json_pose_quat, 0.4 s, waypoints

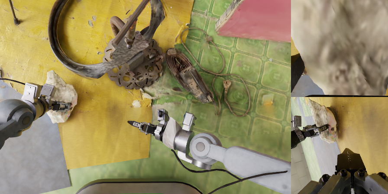R 278 39 150, 25 81 -52, -16 -50 -85, 0. L 372 349 38, 23 -6 -97, -26 -97 0, 101. Camera 298 3 909, 10 -3 -99, 0 -100 3
{"right": {"position": [0.278, 0.039, 0.150], "rotation": [0.484, -0.862, 0.134, -0.070], "gripper": 0.000}, "left": {"position": [0.372, 0.349, 0.038], "rotation": [0.014, 0.984, -0.130, 0.121], "gripper": 0.101}}

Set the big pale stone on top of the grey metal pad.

{"right": {"position": [0.278, 0.038, 0.150]}, "left": {"position": [0.363, 0.350, 0.033], "rotation": [0.013, 0.985, -0.132, 0.111]}}
